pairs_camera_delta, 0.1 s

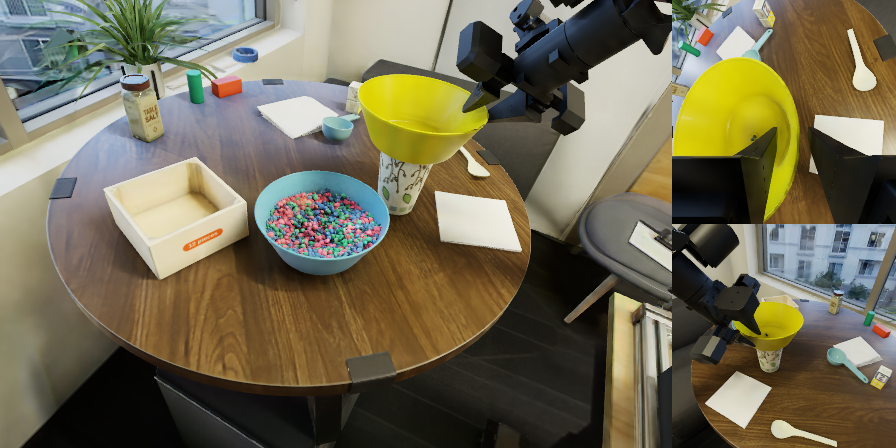R 193 -153 534, -44 25 86, 87 33 35, 29. Camera 397, 10 -74 -67

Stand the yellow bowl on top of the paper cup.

position x=+2 y=-1 z=-4 rotation rx=-0.1 ry=+0.0 rz=+0.0 grip=-1
